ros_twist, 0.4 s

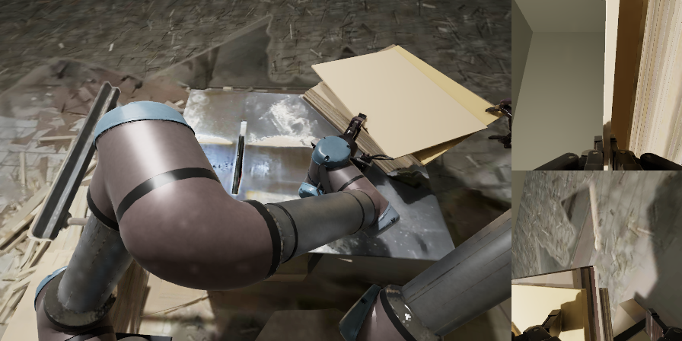R 726 -706 94, 64 31 -71, -63 -32 -71, 88. L 664 -267 165, 86 -51 0, 0 0 -100, 9. Camera 92 -4 759, 53 6 -84, 6 -100 -3

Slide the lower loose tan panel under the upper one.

right_twist: {linear: {x: -0.048, y: 0.005, z: -0.002}, angular: {x: 0.00, y: 0.00, z: 0.00}}
right_gripper: {position: 0.088}
left_twist: {linear: {x: 0.000, y: 0.000, z: 0.000}, angular: {x: 0.00, y: 0.00, z: 0.00}}
left_gripper: {position: 0.000}
